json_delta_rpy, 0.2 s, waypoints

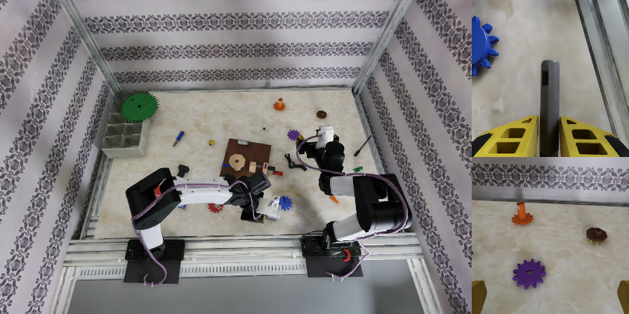R 385 -285 125, 96 6 -27, 6 -100 1, 93. L 104 -73 42, -15 -49 -86, -96 27 2, 13. Camera -177 22 957, 50 0 -87, -2 -100 -1

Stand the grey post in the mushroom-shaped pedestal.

{"right": {"position": {"x": 0.1, "y": -0.1, "z": 0.2}}, "left": {"position": {"x": -0.8, "y": 2.2, "z": 12.1}, "rotation": {"roll": -0.8, "pitch": -0.3, "yaw": -0.4}, "grip": 0.00}}
